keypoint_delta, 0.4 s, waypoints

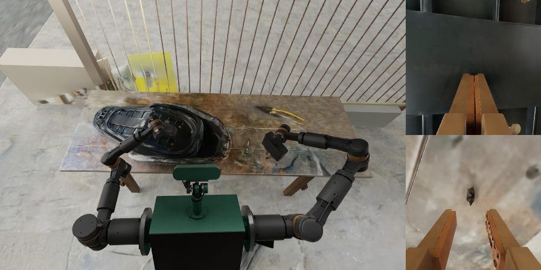R 417 1148 586, 0 100 0, 50 0 -87, 21. L -183 1085 695, 10 94 33, 96 0 -27, 0. Camera 1196, 2 85 53, 100 -2 0

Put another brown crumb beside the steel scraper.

R370450509476497491473497479 L500500500
